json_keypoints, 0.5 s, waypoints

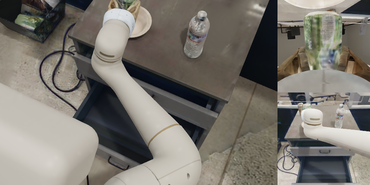R 685 87 161, 93 25 -26, -24 97 6, 65. Camera 43 -254 917, 42 19 -89, 42 -91 0
{"arm": {"points": [573.1, 56.5, 191.3, 695.5, 45.7, 157.8, 674.7, 128.1, 163.2]}}

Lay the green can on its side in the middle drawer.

{"arm": {"points": [497.1, 77.7, 199.7, 609.2, 57.5, 146.5, 604.2, 131.0, 161.0]}}
